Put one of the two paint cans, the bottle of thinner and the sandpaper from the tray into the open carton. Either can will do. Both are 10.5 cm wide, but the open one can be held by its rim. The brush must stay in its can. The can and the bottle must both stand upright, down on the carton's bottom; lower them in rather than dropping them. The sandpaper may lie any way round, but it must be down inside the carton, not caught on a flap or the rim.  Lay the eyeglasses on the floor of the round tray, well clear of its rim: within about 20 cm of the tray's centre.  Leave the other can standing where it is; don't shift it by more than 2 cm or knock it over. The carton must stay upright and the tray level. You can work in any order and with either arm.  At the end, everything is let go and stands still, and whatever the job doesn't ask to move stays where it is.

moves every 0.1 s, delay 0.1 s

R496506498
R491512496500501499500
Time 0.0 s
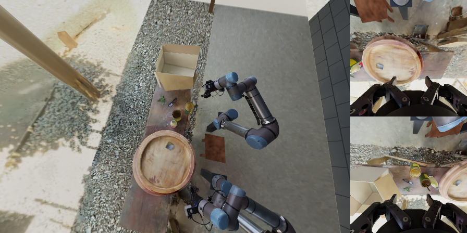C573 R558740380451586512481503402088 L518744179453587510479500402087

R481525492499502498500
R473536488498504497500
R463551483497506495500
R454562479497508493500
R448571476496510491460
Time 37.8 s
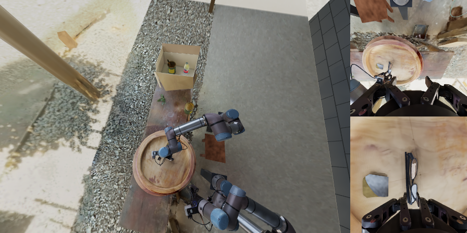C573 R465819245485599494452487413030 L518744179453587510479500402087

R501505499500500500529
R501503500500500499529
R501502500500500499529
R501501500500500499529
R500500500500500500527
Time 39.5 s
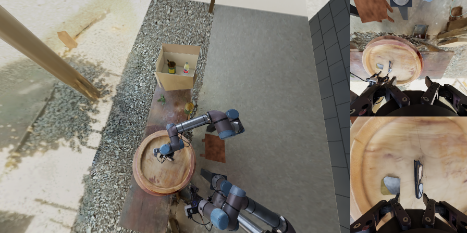C573 R473810253491600496452492413078 L518744179453587510479500402087

R535502539503499492500
R528504532503499494500
R522504525502499496500
R515503517
R510502511
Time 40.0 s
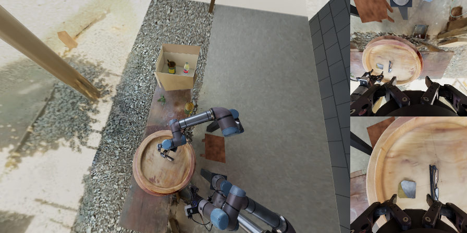C573 R483810264499600499453499412088 L518744179453587510479500402087

R506501506
R503500504
R501500502
hold
hold
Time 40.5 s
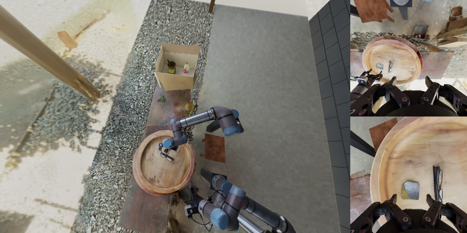C573 R485811266500600500453500412088 L518744179453587510479500402087

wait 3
R501507500
R501515500
R502525500
R502533500500499500500
R502536500
R501535500
R501529500
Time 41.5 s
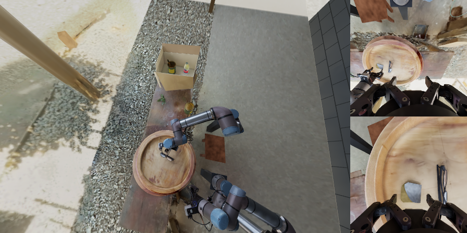C573 R485817266500600500453500412088 L518744179453587510479500402087

R501524500
R501517500500500499494
R501512500500500499494
R500508500500500500488
R500505500500500500488
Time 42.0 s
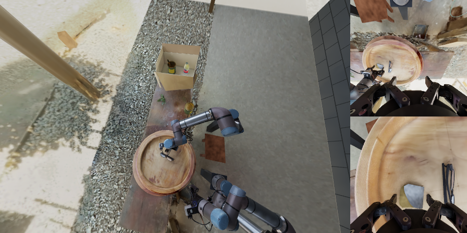C573 R485823266500600500454500411086 L518744179453587510479500402087

R500504500500500500485
R500504500500500500488
R500503500500500499483
R500503500500500499485
R500502500500500500460
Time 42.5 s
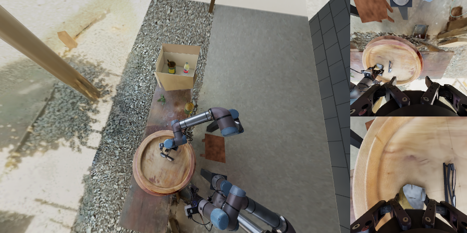C573 R485824267500600500454500411071 L518744179453587510479500402087

R500501500500500500460
R501493501500500500460
R501486502500500500460
R502475508
R503464515
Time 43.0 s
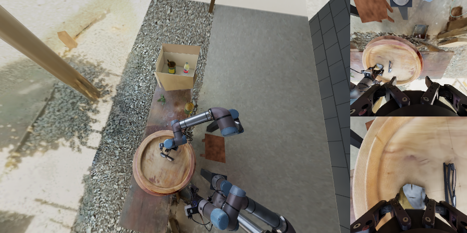C573 R485824267500600500454500411070 L518744179453587510479500402087

R502461520
R503463524
R502472519
R502481513
R502489508
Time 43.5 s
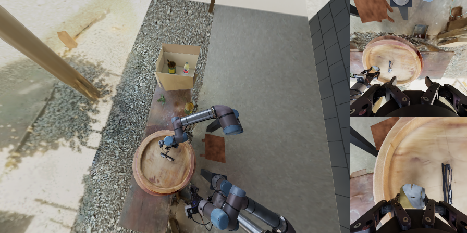C573 R486815272500600500454500411069 L518744179453587510479500402087

R501493504
R501495502
R501496501
R501497500
R500498500
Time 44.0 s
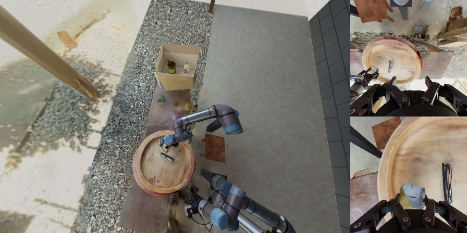C573 R486813274500600500454500411069 L518744179453587510479500402087

hold
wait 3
R500496503
R501492506
R503483516
R505475526500500499490
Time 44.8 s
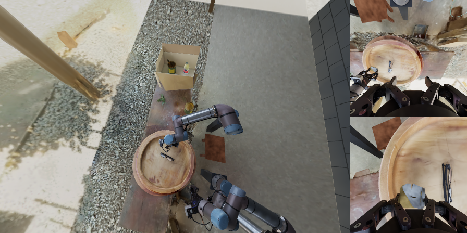C573 R487812274500600500454500411068 L518744179453587510479500402087

R509468545
R513463561500500498490
R517460576499500497490
R519458587499500497490
R522459595499500497490
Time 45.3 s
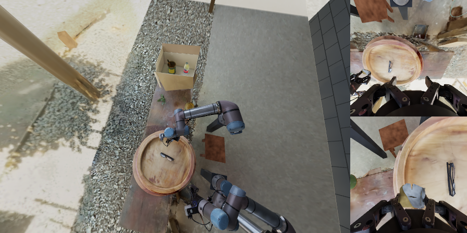C573 R489802289501600500454500411068 L518744179453587510479500402087

R523460599499500496490
R524463602499500496490
R525465603499501496490
R525467604499501496490
R525469605499501496490
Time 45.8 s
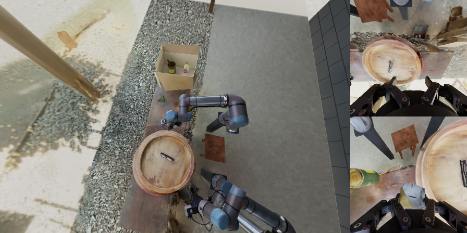C573 R495790319505600499454501411068 L518744179453587510479500402087

R525471605499501496490
R526472606499500495490
R526473606499500495490
R525473607499500495490
R525475607499500495490
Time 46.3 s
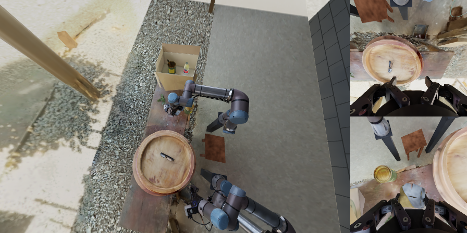C573 R502781350510600498453502412068 L518744179453587510479500402087

R524476608499501495490
R524477608499501495490
R524479609499501495490
R524482609499501495490
R524483610499500495490
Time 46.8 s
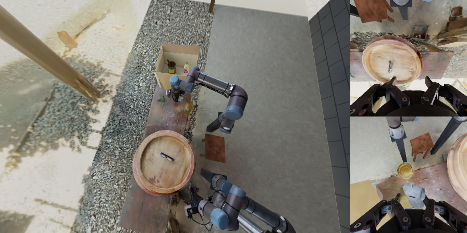C573 R509774383515599497453504412068 L518744179453587510479500402087

R524485610499500495490
R523487610499500495490
R523490611499501495490
R522492611499501495490
R522496611499501495490
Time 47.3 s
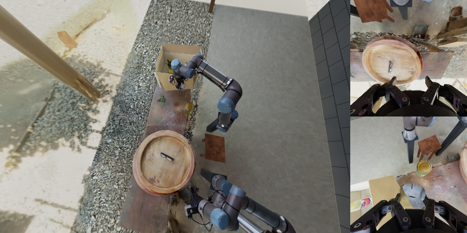C573 R516769416520598496452506412068 L518744179453587510479500402087

R521500611499501495490
R520506611499500495490
R519512611499500495490
R516522609498500495490
R514531607498500495490
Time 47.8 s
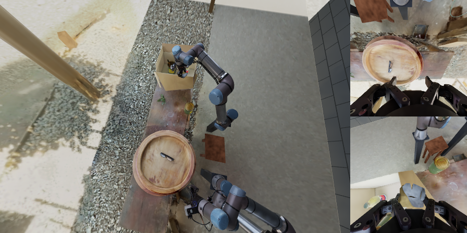C573 R522769449524597495452507412068 L518744179453587510479500402087

R509547600499501495490
R505560593499501496490
R499576577499501496490
R493588563499500496490
R488598544499500496490
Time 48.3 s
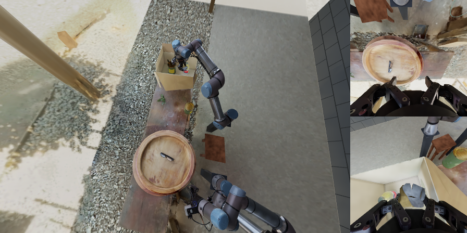C573 R524784478529595493452508413068 L518744179453587510479500402087

R484604529499500496490
R481607515499500497490
R480609505499501497490
R480602499
R482594496500500497490
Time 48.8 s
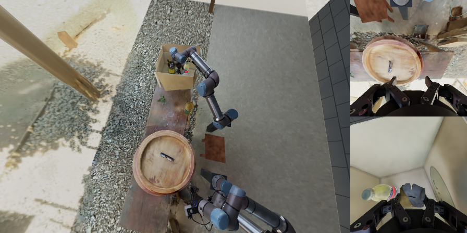C573 R519813487532594492452509413068 L518744179453587510479500402087

R487578496
R490564496
R494547497
R496534498
R498524498
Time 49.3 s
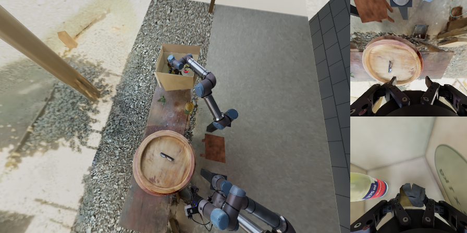C573 R515835487534594492452510413068 L518744179453587510479500402087

R499518499
R500513499499500500522
R500509499499500500526
R500507499499500500540
R500505499499500500540
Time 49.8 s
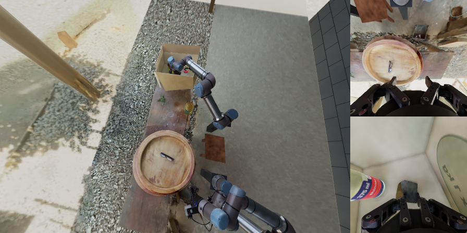C573 R515840486534594492452510413036 L518744179453587510479500402087

R500504499500500500540
R500503499500500500531
R500503499500500500515
R500502499500500500510
R500501500500500500511
